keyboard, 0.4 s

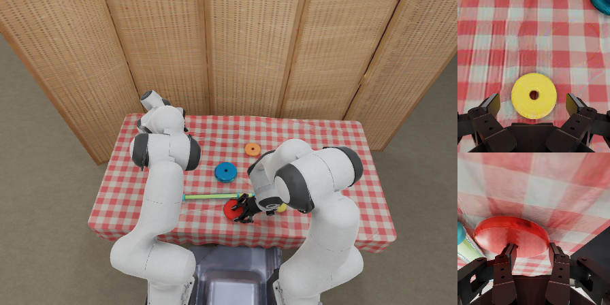R 44 1171 468, -68 73 -6, 13 5 -99, 42. L -222 1136 884, 42 91 -2, -4 0 -100, 85. Camera 1198, 1 82 57, 100 -1 0

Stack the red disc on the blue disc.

R> r30 x16
